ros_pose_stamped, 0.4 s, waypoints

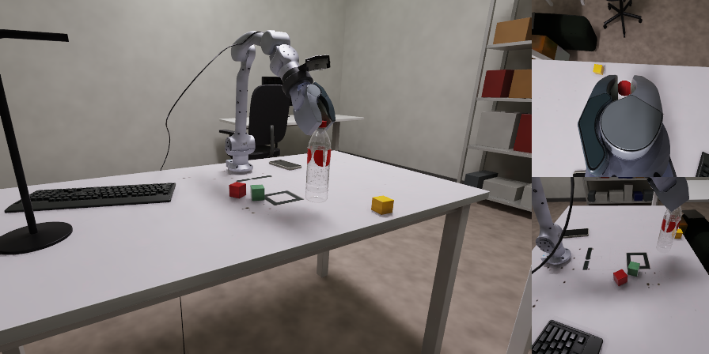R 473 19 237, 66 10 -74, 6 -99 -8, 32. Camera 1114 -517 334, -83 48 -28, 50 87 0
pose: {position: {x: 0.4729, y: 0.0191, z: 0.2374}, orientation: {x: -0.933, y: -0.015, z: -0.355, w: 0.050}}
gripper: {position: 0.0317}

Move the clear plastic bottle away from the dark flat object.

pose: {position: {x: 0.4802, y: 0.0001, z: 0.2341}, orientation: {x: -0.933, y: 0.011, z: -0.358, w: 0.045}}
gripper: {position: 0.0000}
